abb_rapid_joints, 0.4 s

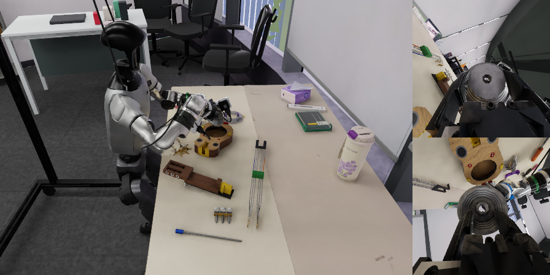R joints -68 -55 27 -12 -62 -70 27, 297 -17 186, 37 68 -63, -72 64 26, 38. L joints -38 22 -9 21 -89 54 -45, 315 -2 179, 25 -87 41, -42 29 86, 62. Camera 257 -963 768, 1 81 -59, 100 -2 0
T_ROB_R: MoveAbsJ [-67.7,-54.9,27.4,-11.6,-61.7,-70.2,26.9], vmax, fine, tool0;
T_ROB_R: g_MoveTo 37.7;
T_ROB_L: MoveAbsJ [-37.7,22.1,-9.3,21.4,-89.2,54.2,-45.1], vmax, fine, tool0;
T_ROB_L: g_MoveTo 61.7;

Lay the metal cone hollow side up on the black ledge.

T_ROB_R: MoveAbsJ [-67.2,-52.1,28.2,-10.6,-65.6,-69.4,26.1], vmax, fine, tool0;
T_ROB_R: g_MoveTo 36.1;
T_ROB_L: MoveAbsJ [-37.8,22.2,-9.5,21.5,-89.1,54.2,-45.1], vmax, fine, tool0;
T_ROB_L: g_MoveTo 41.1;
